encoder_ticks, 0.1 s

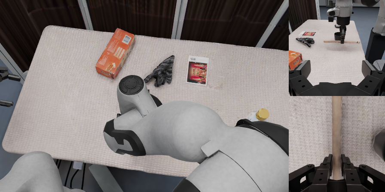R joints 60 12 -12 -140 6 152 -9, 331 103 74, 0 0 -100, 12 -99 0, 14. L joints -55 -43 111 -118 -12 86 83, 305 500 244, 14 -93 -34, -99 -15 1, 85. Camera -3 -6 1059, 42 9 -90, 21 -98 0
2730,2189,1907,450,2114,3783,1942,14,1420,1561,3307,701,1907,3026,2994,85

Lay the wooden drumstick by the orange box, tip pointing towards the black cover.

2718,2191,1918,486,2110,3746,1848,0,1420,1561,3307,701,1907,3026,2994,85
